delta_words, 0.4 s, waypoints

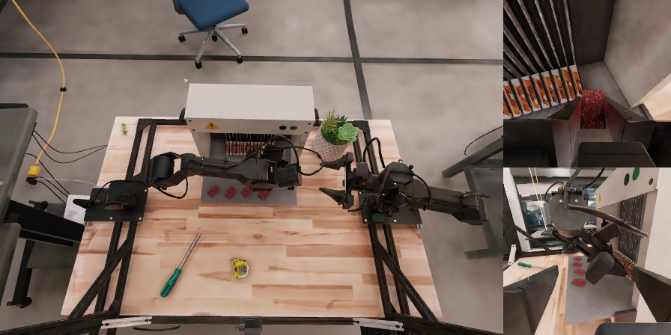R 227 724 298, -99 0 17, 17 5 98, 80. L 90 810 401, 25 62 74, 94 1 -33, 25. Camera 932, 1 91 41, 100 -1 0

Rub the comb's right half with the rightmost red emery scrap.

L right 1 up 1 tipaway 0 close 25
